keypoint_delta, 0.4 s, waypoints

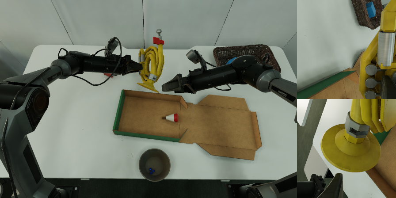R 80 520 331, -85 53 6, 51 76 41, 94. L -40 548 443, 88 41 23, 46 -85 -25, 14. Camera 750, 0 87 49, 100 0 0

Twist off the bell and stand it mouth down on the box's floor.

R492486493493463524484490501 L500500500494511504506488497
